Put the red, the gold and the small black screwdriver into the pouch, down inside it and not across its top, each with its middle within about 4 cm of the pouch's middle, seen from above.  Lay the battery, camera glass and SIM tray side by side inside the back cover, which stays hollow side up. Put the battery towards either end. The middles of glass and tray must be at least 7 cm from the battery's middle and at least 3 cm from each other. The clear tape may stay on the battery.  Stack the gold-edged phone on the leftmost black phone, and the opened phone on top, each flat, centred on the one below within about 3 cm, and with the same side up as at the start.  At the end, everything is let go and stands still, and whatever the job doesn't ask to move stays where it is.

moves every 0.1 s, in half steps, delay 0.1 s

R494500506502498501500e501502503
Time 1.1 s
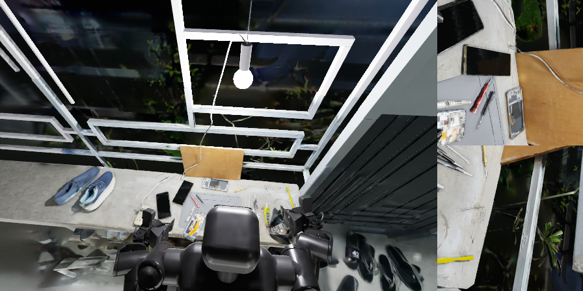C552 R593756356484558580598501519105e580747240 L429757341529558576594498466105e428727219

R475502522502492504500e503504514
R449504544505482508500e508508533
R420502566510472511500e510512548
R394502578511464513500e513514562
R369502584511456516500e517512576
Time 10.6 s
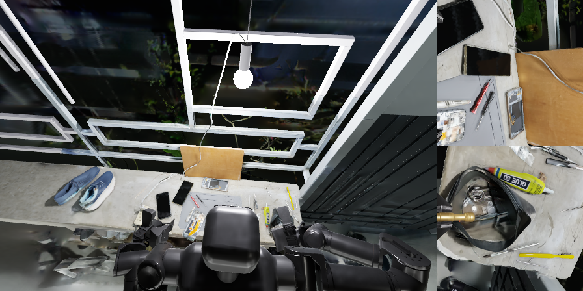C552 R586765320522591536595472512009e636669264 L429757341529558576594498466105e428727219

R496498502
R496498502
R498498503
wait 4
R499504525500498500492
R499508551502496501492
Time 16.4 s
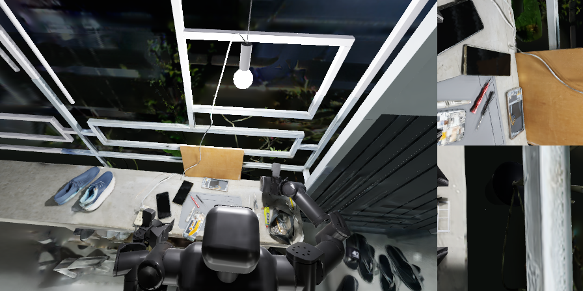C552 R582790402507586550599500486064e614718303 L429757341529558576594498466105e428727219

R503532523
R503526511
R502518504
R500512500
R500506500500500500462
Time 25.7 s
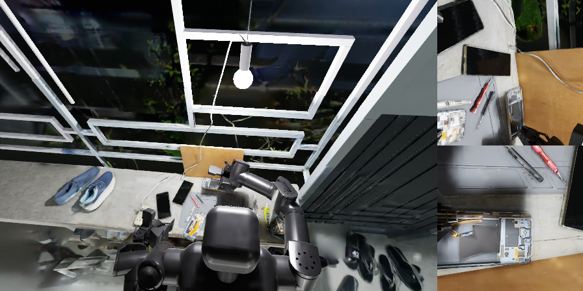C552 R501786395467594505517501599014e571708335 L429757341529558576594498466105e428727219

R502498504
R502496504
R502498504
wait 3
R506510506
R510520511503500502490
R507538504
R504548498
R500534493498500499514
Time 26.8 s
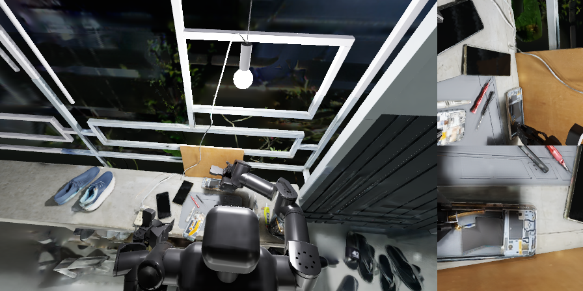C552 R502790397466594507518499598014e571709334 L429757341529558576594498466105e428727219

R497514493498500499512
R497504498500500500509
R497502498
R498502496
hold
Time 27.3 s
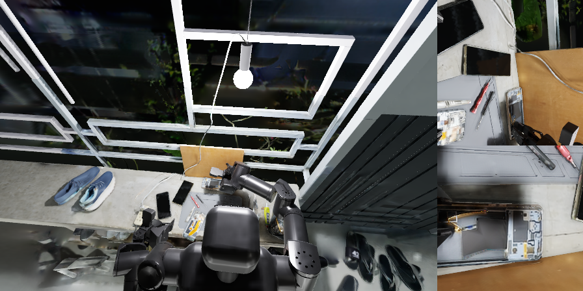C552 R502793397466594507518499598024e570710334 L429757341529558576594498466105e428727219

hold
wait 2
R498472499498498499500
R498444496
R498406503
R500384504
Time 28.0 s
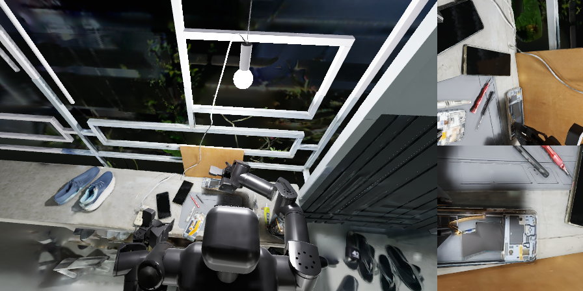C552 R502786395467594505517501599024e572708335 L429757341529558576594498466105e428727219

R499390506
R499408506
R501452503
R501480503
hold
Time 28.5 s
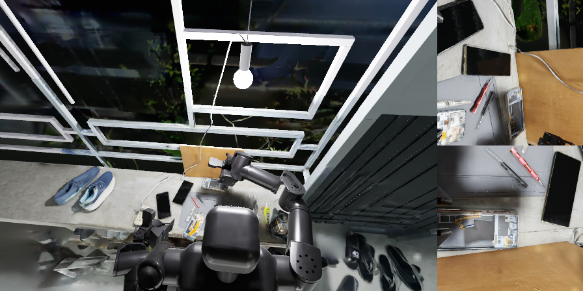C552 R502767396466594506517500599024e575699337 L429757341529558576594498466105e428727219

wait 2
R500502500e500500500
R492506498501500503500e500502500
R482512496504498505500e501506498
R472518492507498507500e502510497
R463524484508498510500e503514495
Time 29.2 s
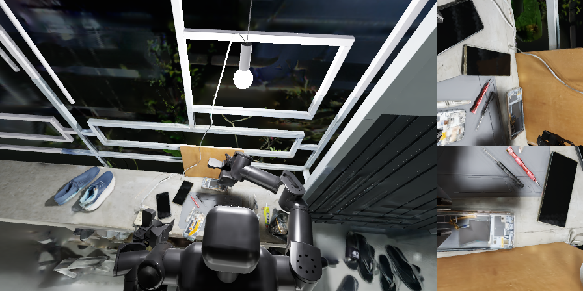C552 R499768396464593508517498599024e576699337 L429757341529558576594498466105e428727219

R456526480509498512500e504518493
R451526477511500513500e505520491
R446524474511502516500e505522491
R440522468511504521500e506524490
R441522466511506521500e506526490
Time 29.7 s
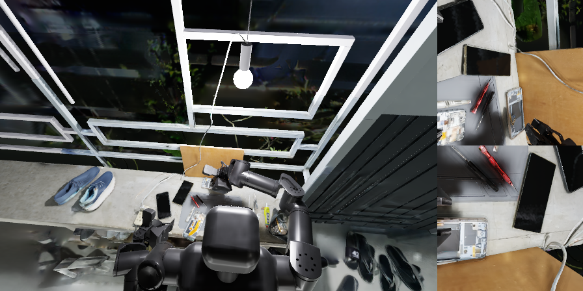C552 R486772392452586518519490598024e577703336 L429757341529558576594498466105e428727219

R443520463508510521500e505526489
R447514460505514522500e505526489
R454512460504518521500e506526487
R460510462503522518500e506526487
R467510461500526516500e504526486
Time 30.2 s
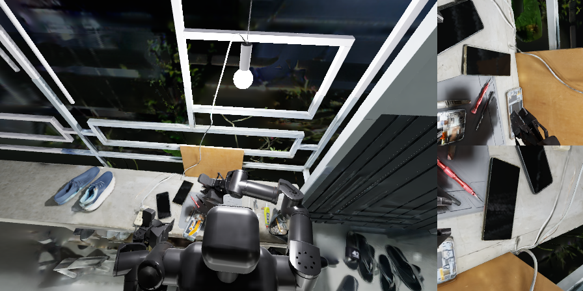C552 R473775384440573532534487593024e578709333 L429757341529558576594498466105e428727219

R476510462498526515500e507526485
R487512464496528514500e507524485
R499514464494528510500e508522486
R505516465491528506500e506520487
R509516470491528504500e505520489
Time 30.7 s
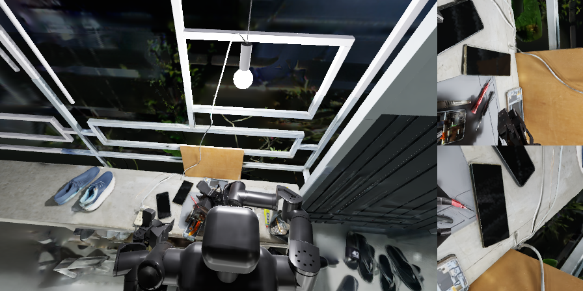C552 R469777377443567547559494581024e580715329 L429757341529558576594498466105e428727219

R511516471492524502500e503518488
R514516473493520500500e505514489
R515514476494516499500e505512491
R510512483494512499500e501508494
R505508489496508500500e502504497
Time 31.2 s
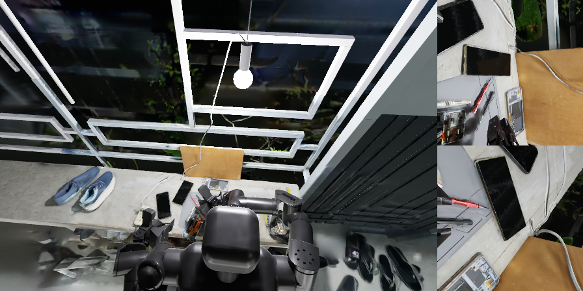C552 R472780371452570553573499568024e580718327 L429757341529558576594498466105e428727219

R503504495e501502498
hold
hold
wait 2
R495520511
R489540522500502500500
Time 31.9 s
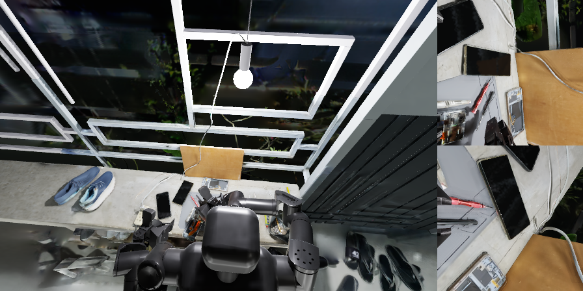C552 R473781370453571553575500566024e580719327 L429757341529558576594498466105e428727219

R486556527
R484560526500504500500
R490552520
R494542510
R496526502
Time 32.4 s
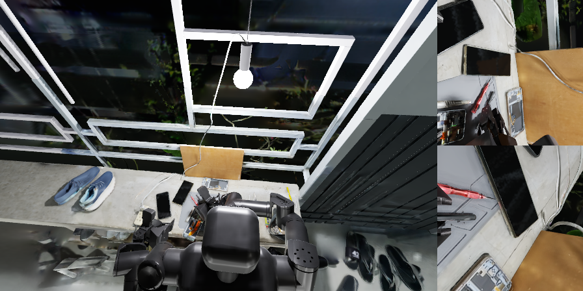C552 R470793376454570554577500564024e574723326 L429757341529558576594498466105e428727219

R497514501
R496506500500500500476
R498506499500500500476
R500504496498498499485
R500504496498498499493
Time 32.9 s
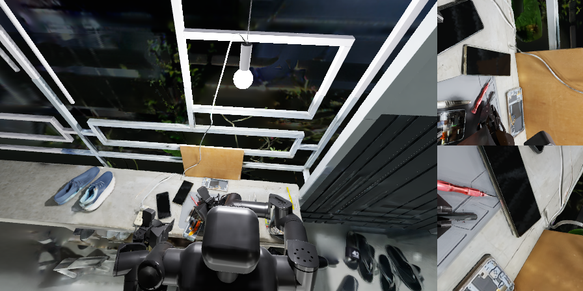C552 R470795377454570555577500564008e572724325 L429757341529558576594498466105e428727219

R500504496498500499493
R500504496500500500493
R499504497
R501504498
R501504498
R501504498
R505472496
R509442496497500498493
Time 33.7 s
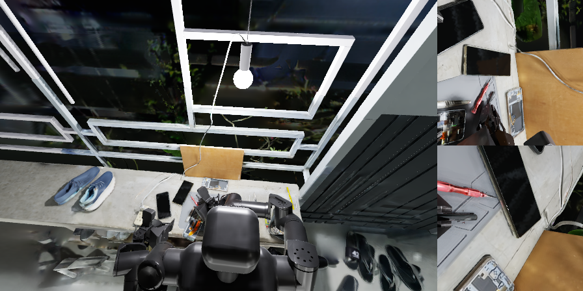C552 R470794376455571554577500564008e574723325 L429757341529558576594498466105e428727219

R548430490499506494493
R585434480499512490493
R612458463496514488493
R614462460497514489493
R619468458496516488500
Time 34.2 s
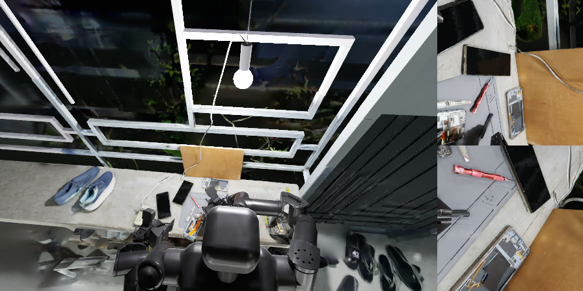C552 R489783369466577554582495558001e588718324 L429757341529558576594498466105e428727219

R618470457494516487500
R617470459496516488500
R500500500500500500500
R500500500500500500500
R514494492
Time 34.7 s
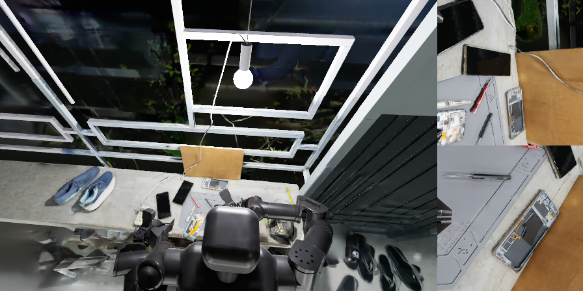C552 R508780361477581553586491551000e603714318 L429757341529558576594498466105e428727219

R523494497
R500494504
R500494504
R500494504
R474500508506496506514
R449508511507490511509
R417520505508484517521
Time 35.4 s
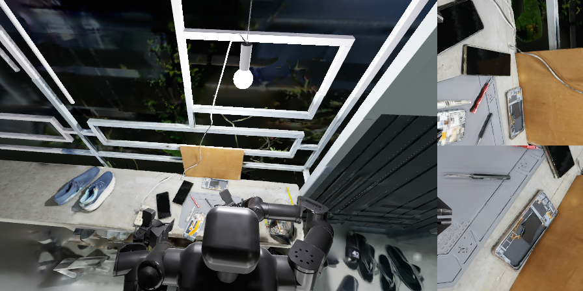C552 R507780361475580555585491551005e602715317 L429757341529558576594498466105e428727219

R401526508511482521515
R414524503509486520519
R437522504505490515511
R466512502503494507507
R490504501
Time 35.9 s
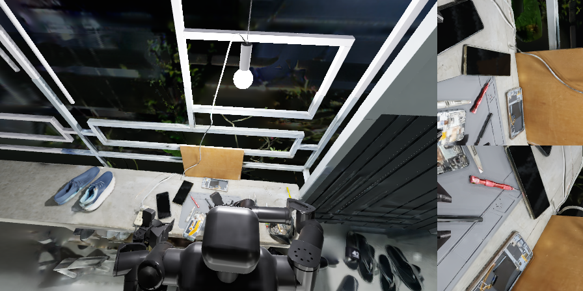C552 R488784363457571556579500561030e594721319 L429757341529558576594498466105e428727219

hold
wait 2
R499516513500502500500
R496530526498504499500
R490540531
R480536532
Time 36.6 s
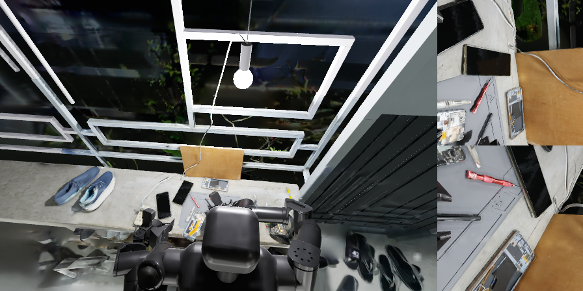C552 R487788366458571557580500560031e591723319 L429757341529558576594498466105e428727219

R484532523
R491528511
R498520503
R498512499
R497506501499502502469
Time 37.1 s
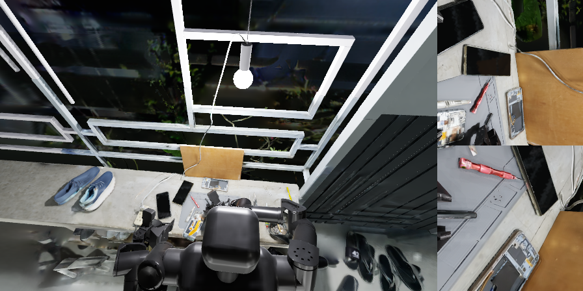C552 R485795370458571557580499560031e586725320 L429757341529558576594498466105e428727219

R498504499499500502469
R499506497500500500480
R500506496500500500493
R500506496498500499493
R500506496498500499493
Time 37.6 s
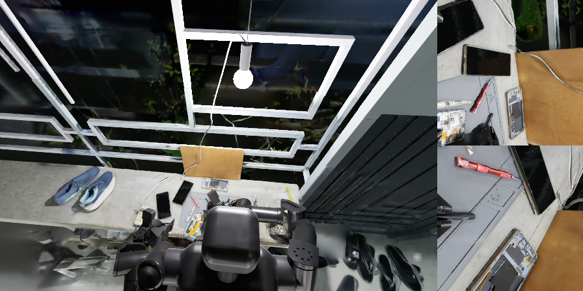C552 R484795371458570558580500559008e587725320 L429757341529558576594498466105e428727219

R500506496
R500504496
R500504496
R500506496
R504474498
R507444497497500498493
R546428490499506494493
R584432481499512490493
R611454465494514487493
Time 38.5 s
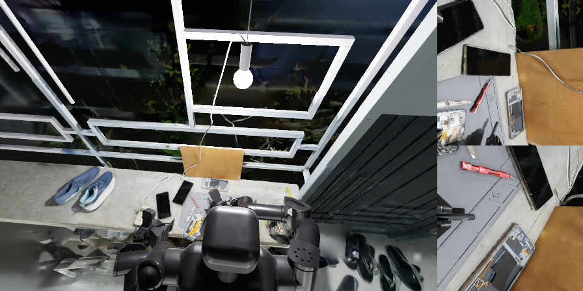C552 R491786368463574556582498557008e592721320 L429757341529558576594498466105e428727219

R613460461494514487493
R616464461494516487493
R617466459494516487493
R617466459492516486493
R617468459492516486493
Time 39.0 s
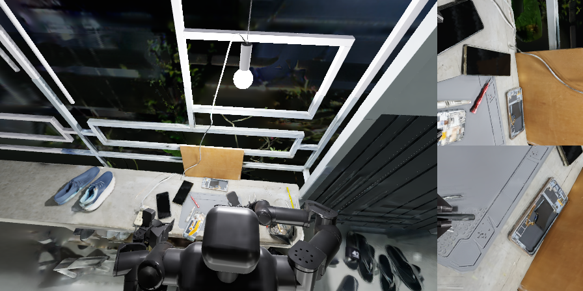C552 R521779356481582554589491545008e612712310 L429757341529558576594498466105e428727219

R617466462494518487493
R619466458492518486493
R618466460491518488493
R618466460491518488493
R620468461491520488493
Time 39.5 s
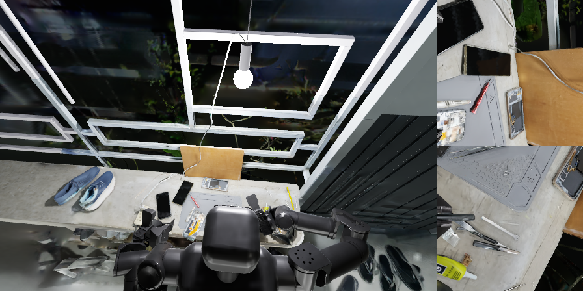C552 R551773344499588547593483533008e628699294 L429757341529558576594498466105e428727219

R620468461491520488493
R620468461491518488493
R617468462493518489493
R595472471495516490493
R571478480495514492493
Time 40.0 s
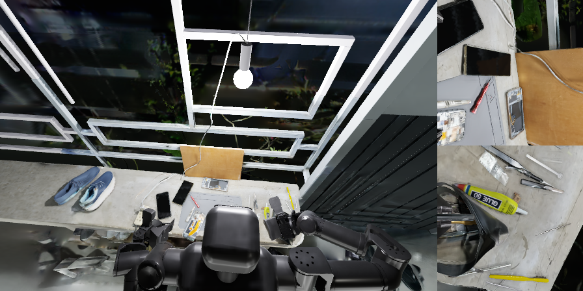C552 R580767333516592536595476520008e636684273 L429757341529558576594498466105e428727219

R535486493499506497493
R512492503
R501494506
R501494506
R500496504
R500496504
R500496504
R501498503
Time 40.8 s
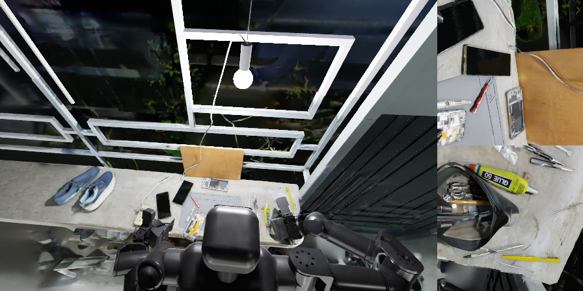C552 R587764331519592534595474517008e637680267 L429757341529558576594498466105e428727219

hold
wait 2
R502520497500494500493
R507540493501486498493
R506554499498492499493
R502556513
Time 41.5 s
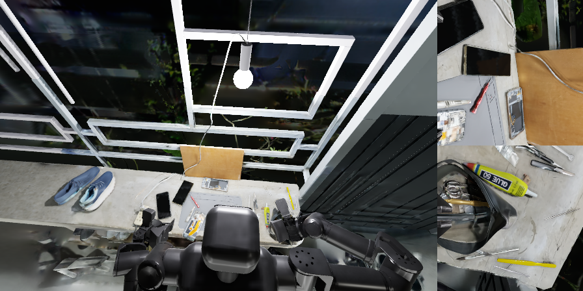C552 R587769332518591537594473521008e637681267 L429757341529558576594498466105e428727219

R496554526
R496554526
R496552526
R496552526
R500546519512496503493
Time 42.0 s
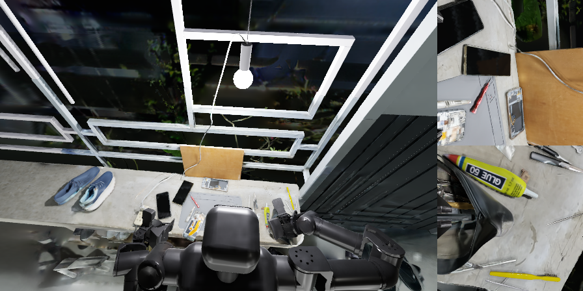C552 R587781338517591537594473521008e636687274 L429757341529558576594498466105e428727219

R504540512526492507493
R510534492525492506493
R509528485522492506493
R506518487511496505514
R505514484500500500509
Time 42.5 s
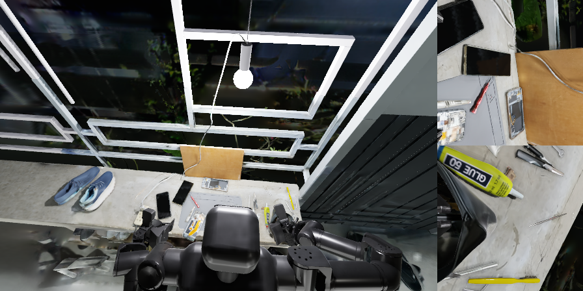C552 R587788342510582556594474522008e636688271 L429757341529558576594498466105e428727219

R502506497498502499507
R501504498
hold
hold
hold
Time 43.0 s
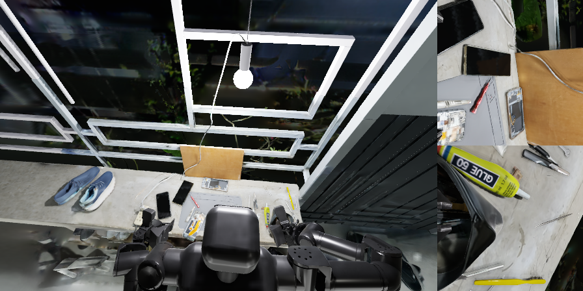C552 R588789341510582556594474522016e636688270 L429757341529558576594498466105e428727219

R494474494
R487446487
R480424487
R480418487
R452430499504494505500
R427442509507492507500
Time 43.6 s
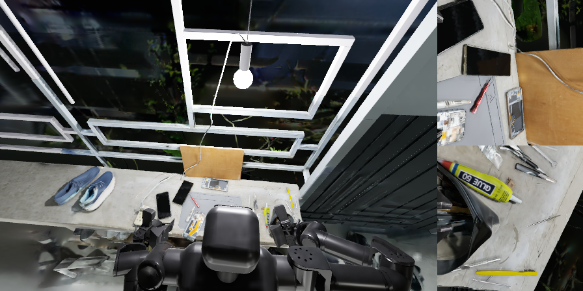C552 R584776337510583555594474522016e636684267 L429757341529558576594498466105e428727219

R392476523509488512500
R369502534508484517500
R362516537508484517505
R365518537507484516505
R366520535506484518505
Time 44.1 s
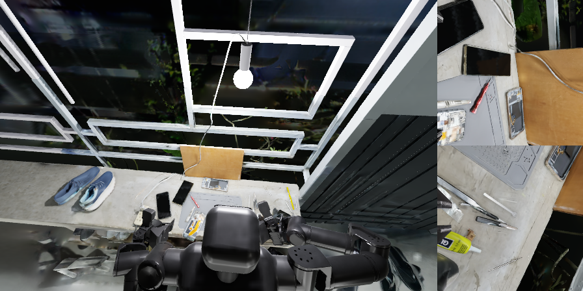C552 R555772344495579562594482531018e632695282 L429757341529558576594498466105e428727219

R367518538508486517500
R368518536507488516500
R366520535504488517500
R367518538506488518500
R367518538506488518500
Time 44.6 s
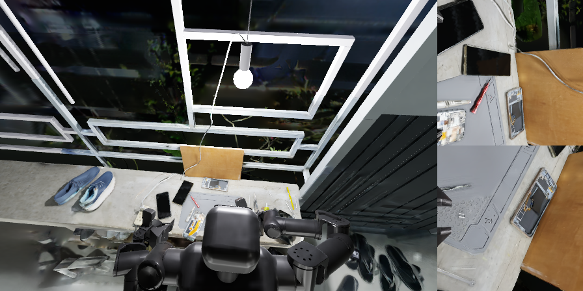C552 R522777354476573564591494541022e617713303 L429757341529558576594498466105e428727219

R368518536506488518506
R367518538506488518506
R368518536504488517506
R369518537504490517500
R370516540506490518500
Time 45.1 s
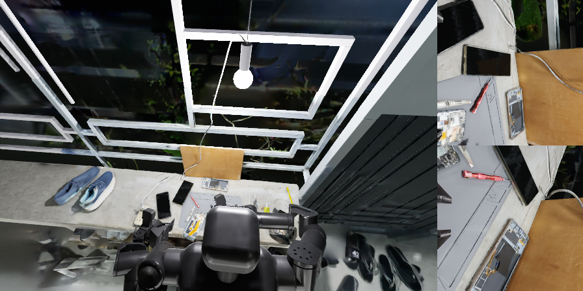C552 R488781363458564564586505551028e595725314 L429757341529558576594498466105e428727219

R371518538504490517500
R397516531503494511500
R422512525502496508500
R459506513501498506500
R490502505
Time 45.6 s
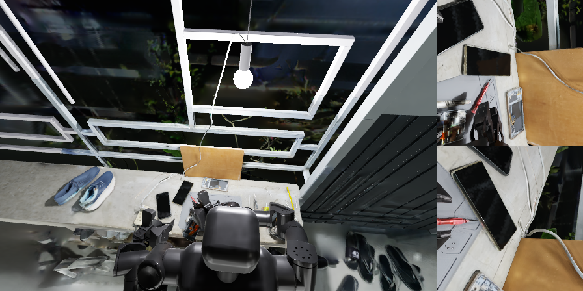C552 R462784371447557563581513557029e574731319 L429757341529558576594498466105e428727219

hold
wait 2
R494512513
R490524524
R486530531
R485532533
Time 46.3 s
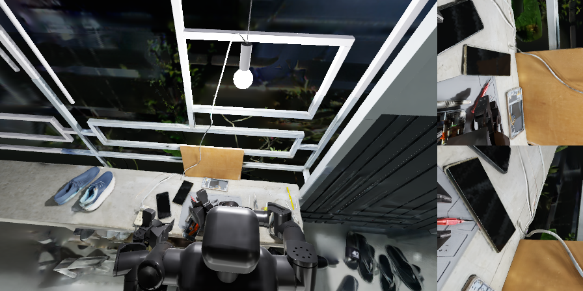C552 R460788374447557563581514557029e571731319 L429757341529558576594498466105e428727219

R489530522
R495526511500500500500
R497518501
R498512499
R498508499499498502471
